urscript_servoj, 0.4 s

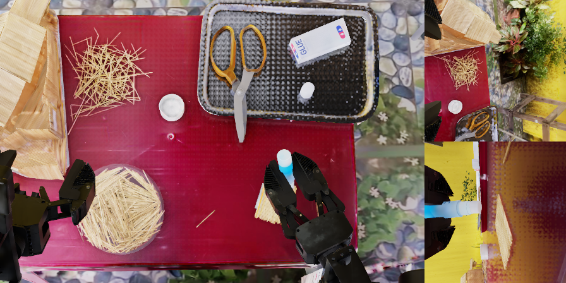R joints -55 -43 135 -94 133 49 60, 378 -112 75, 88 39 -28, -41 91 0, 15. L joints 21 16 18 -160 46 81 17, 367 226 236, 78 -13 -61, -16 -99 1, 82. Camera 175 4 1108, 23 0 -97, -1 -100 0
servoj([-0.9629, -0.7566, 2.3515, -1.6462, 2.3199, 0.8590, 1.0457]) # right
rq_move(207) # right
servoj([0.3673, 0.2769, 0.3212, -2.7989, 0.8108, 1.4050, 0.2927]) # left
rq_move(0) # left

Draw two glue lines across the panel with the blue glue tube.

servoj([-0.9591, -0.7779, 2.3604, -1.6429, 2.3302, 0.8762, 1.0360]) # right
rq_move(254) # right
